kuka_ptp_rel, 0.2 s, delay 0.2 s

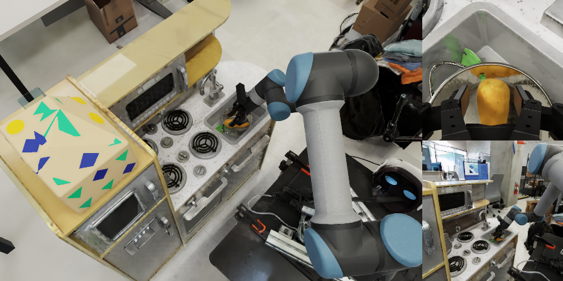R joints -218 -26 89 -151 -54 -84, 684 -184 59, 34 48 -81, 73 -68 -9, 48. Camera 181 439 1226, 36 -36 -86, -71 -71 0

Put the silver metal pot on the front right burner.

PTP_REL {A1 -0.23, A2 -1.03, A3 0.55, A4 0.64, A5 -0.01, A6 -0.28}
GRIP(48.2)
